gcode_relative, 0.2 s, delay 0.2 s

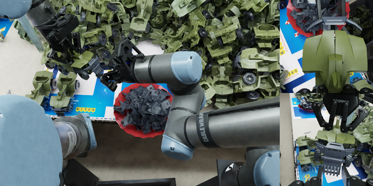R 258 164 234, 26 82 -50, 96 -25 10, 35. L 299 266 219, -14 -31 -94, -92 39 0, 19. Camera -118 -10 731, 53 7 -85, 12 -99 -1

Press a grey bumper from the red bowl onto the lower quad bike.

T1 G91 G1 X0.9 Y1.9 Z-0.6 A0.0 B0.0 C0.0 S0.0
T2 G91 G1 X0.1 Y0.4 Z0.0 A0.0 B0.0 C0.0 S0.1
